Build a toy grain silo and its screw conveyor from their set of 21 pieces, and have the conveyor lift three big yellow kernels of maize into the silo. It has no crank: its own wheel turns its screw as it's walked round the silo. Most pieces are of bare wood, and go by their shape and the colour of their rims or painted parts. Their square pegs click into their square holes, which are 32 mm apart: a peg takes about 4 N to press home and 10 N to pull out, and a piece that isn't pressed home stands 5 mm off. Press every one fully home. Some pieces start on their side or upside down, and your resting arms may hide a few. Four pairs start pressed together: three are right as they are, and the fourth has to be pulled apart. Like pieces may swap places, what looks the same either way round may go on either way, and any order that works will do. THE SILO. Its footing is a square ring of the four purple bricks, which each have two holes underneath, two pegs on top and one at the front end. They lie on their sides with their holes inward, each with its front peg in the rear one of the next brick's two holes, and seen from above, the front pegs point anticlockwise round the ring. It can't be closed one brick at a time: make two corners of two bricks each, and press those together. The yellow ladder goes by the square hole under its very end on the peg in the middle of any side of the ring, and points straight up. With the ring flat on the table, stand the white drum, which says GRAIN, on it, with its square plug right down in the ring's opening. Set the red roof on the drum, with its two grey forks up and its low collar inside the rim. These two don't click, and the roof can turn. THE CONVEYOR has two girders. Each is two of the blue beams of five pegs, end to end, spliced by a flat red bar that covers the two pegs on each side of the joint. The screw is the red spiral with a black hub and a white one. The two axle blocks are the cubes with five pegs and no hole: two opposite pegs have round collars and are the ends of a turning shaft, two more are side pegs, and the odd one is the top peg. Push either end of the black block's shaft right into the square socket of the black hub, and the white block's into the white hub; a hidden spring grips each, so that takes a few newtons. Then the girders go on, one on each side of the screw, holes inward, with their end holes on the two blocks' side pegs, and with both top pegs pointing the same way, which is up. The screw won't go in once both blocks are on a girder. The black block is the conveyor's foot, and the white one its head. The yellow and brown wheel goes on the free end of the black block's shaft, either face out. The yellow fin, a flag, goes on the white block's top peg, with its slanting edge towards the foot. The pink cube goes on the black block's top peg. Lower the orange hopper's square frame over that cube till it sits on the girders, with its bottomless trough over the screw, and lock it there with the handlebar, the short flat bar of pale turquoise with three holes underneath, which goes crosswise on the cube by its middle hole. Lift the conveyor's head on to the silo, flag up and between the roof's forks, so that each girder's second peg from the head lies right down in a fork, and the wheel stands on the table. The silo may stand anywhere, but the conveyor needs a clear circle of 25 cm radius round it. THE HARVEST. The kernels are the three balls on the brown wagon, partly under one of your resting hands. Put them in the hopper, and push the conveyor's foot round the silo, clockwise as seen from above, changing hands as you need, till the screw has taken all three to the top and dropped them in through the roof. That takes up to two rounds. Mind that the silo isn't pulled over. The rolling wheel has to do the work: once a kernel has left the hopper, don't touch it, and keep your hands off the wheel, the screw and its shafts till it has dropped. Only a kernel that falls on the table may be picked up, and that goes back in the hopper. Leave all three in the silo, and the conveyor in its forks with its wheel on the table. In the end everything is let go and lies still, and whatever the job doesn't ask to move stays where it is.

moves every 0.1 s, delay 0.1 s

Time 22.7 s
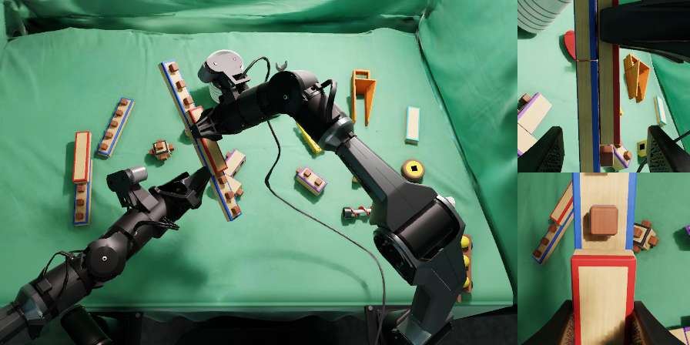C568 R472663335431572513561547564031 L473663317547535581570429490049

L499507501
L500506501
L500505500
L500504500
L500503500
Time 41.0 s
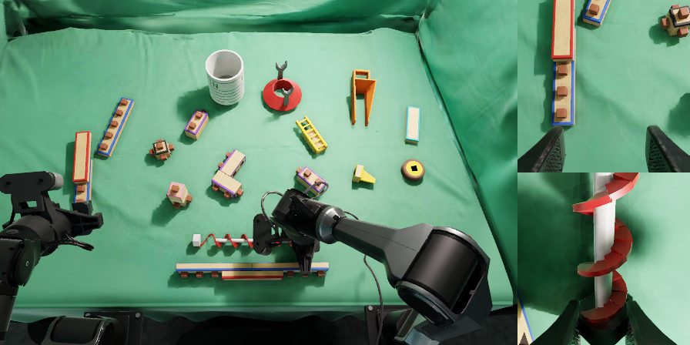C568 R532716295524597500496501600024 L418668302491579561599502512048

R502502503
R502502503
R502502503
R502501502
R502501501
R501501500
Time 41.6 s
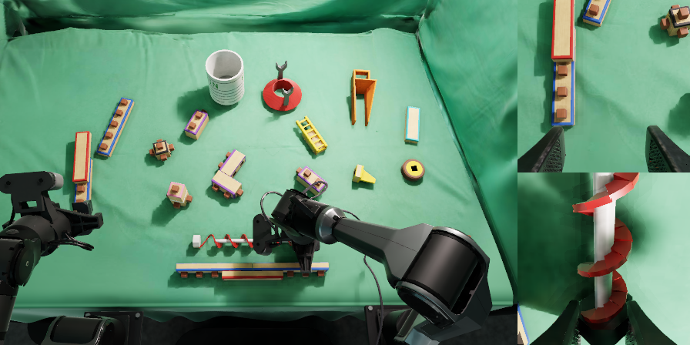C568 R532716296524597502494500600024 L418668302491579561599502512048

hold
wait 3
R501501500500501500514
hold
hold
R500499501500499501490
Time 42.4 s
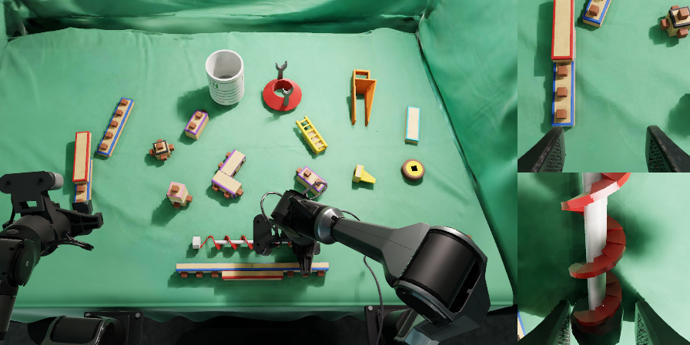C568 R532716296525597501495500600037 L418668302491579561599502512048

R500499500500499501490
R500499500500499501495
hold
hold
hold
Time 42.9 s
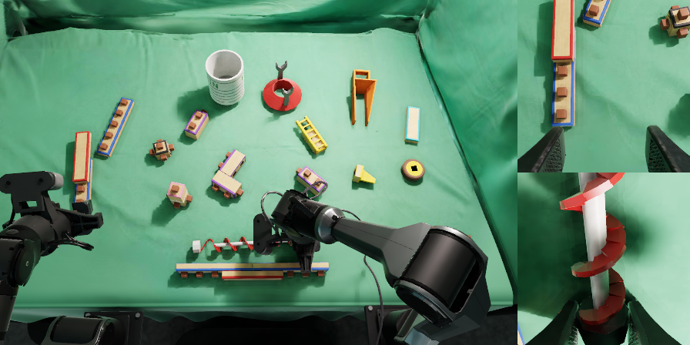C568 R532716297525597502495499600028 L418668302491579561599502512048

hold
hold
hold
hold
R499499500500501500495
R499499500500501500495
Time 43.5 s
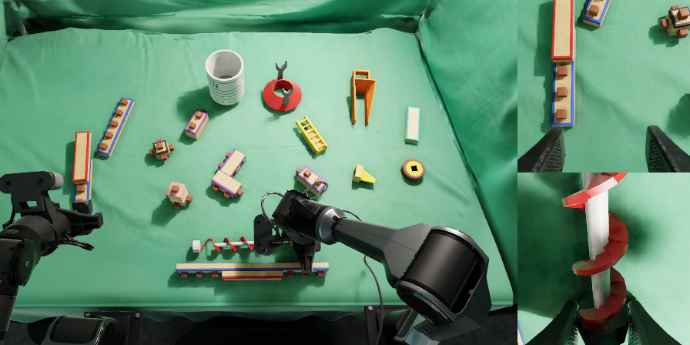C568 R533716297525597502494499600027 L418668302491579561599502512048

R499499500500501500490
R499499500500501500495
R499499500500501500495
R499499500500500500495
R499499500500500500505
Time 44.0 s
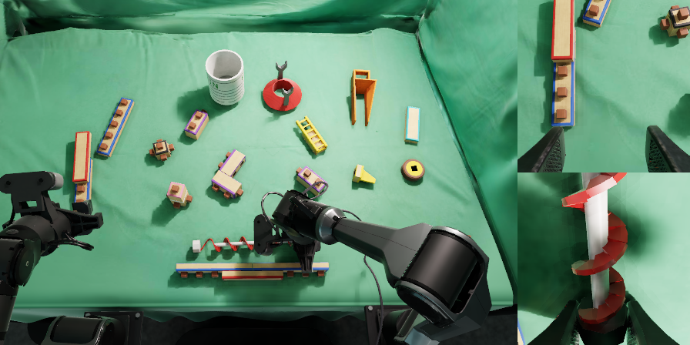C568 R533716296525597502494499600026 L418668302491579561599502512048

hold
hold
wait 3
R499499501504500500514
R499499501509500500506
R500498502512500500500
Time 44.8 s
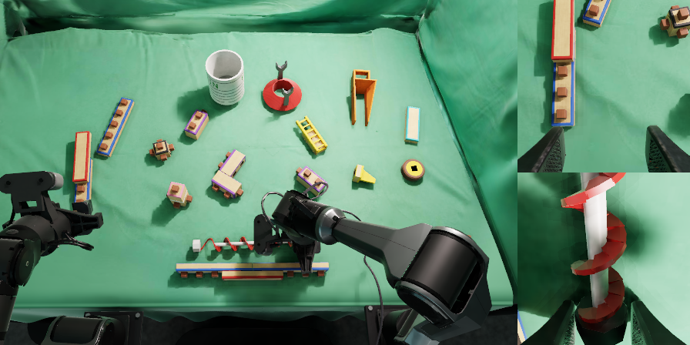C568 R533716296525597503496498600033 L418668302491579561599502512048

R501499503513499500500
R501499504514499500500
R500499504514499500500
R500499503513499500500
R500499503511498501500
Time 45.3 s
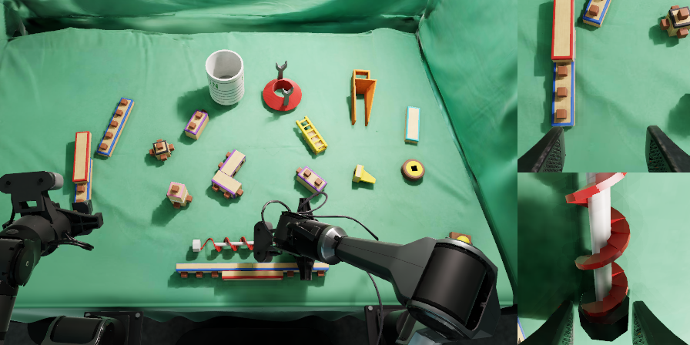C568 R533715296526594520496480598033 L418668302491579561599502512048

R500500503508498501500
R500500503504498501500
R500500503
R500500502
R499500502
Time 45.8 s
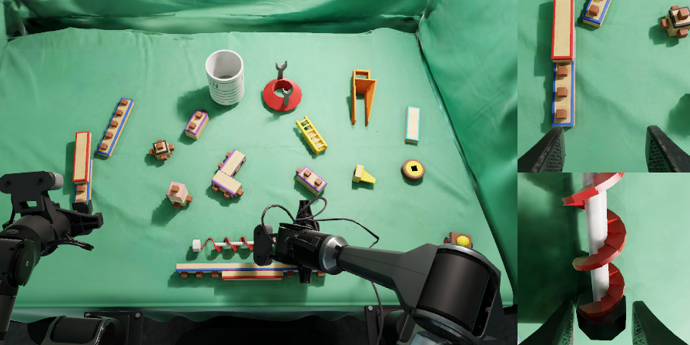C568 R533715297525593525496475597033 L418668302491579561599502512048

hold
hold
hold
hold
hold
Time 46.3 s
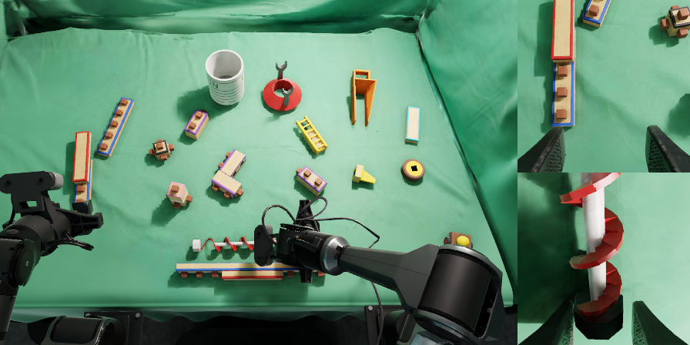C568 R533715297525593526495474596033 L418668302491579561599502512048

R500500500500500500468
R500500500500500500468
R500500500500500500477
R500500500500500500477
R500500500500500500477
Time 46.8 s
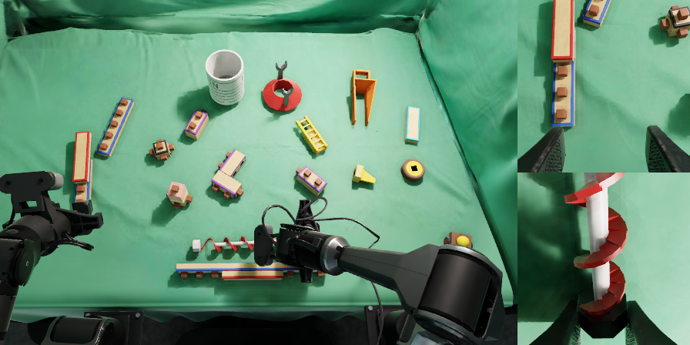C568 R533715297525593526495474596025 L418668302491579561599502512048

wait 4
R500500500496500500490
R500500499492500500490
R499500499489500500490
R499500498487501501490
R500501498486502500490
R500501498486502499490
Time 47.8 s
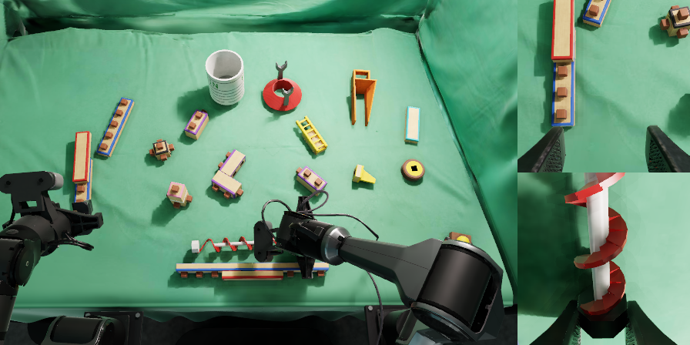C568 R533715297523596516493486599025 L418668302491579561599502512048

R500501497487502499490
R499501497488501500490
R500501497492501500490
R499501498495501500490
R499500498497502499490
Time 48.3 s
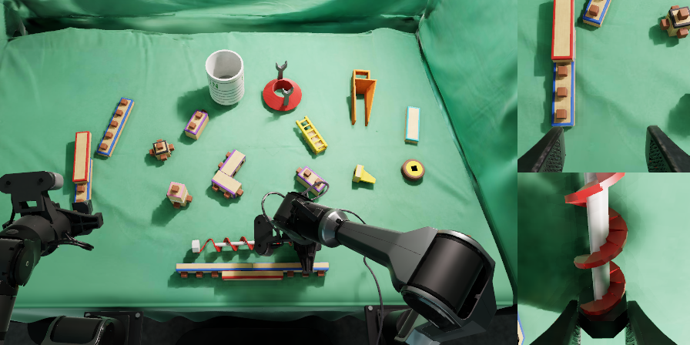C568 R533715297524597505493497600025 L418668302491579561599502512048

R499500499497502499490
R499500499498502500490
hold
hold
hold
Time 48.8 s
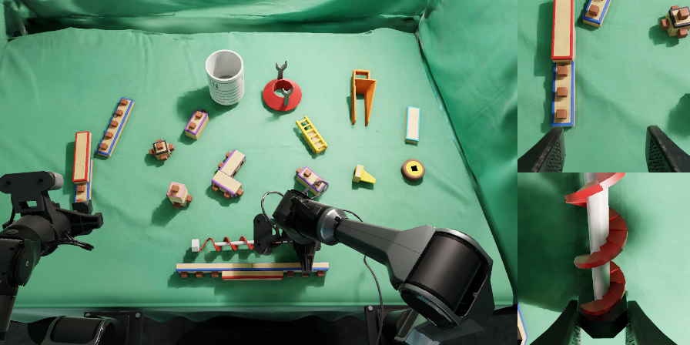C568 R532715296524597503494499600025 L418668302491579561599502512048

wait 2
R500500500499502500490
R500500500498505500490
R500500499498505499490
R500500499498504497490
R501500499499502498490
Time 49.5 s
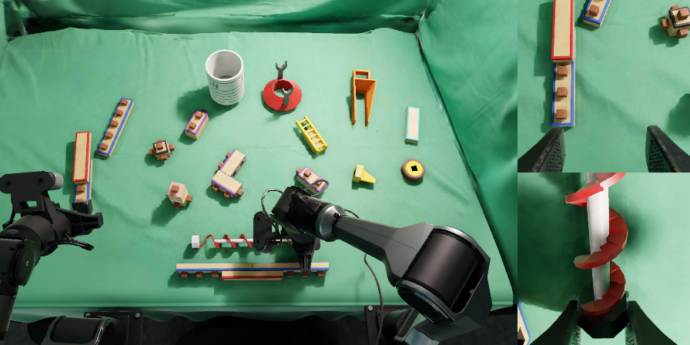C568 R532715296525597500498501600025 L418668302491579561599502512048

hold
hold
hold
R500500500500501499514
hold
hold
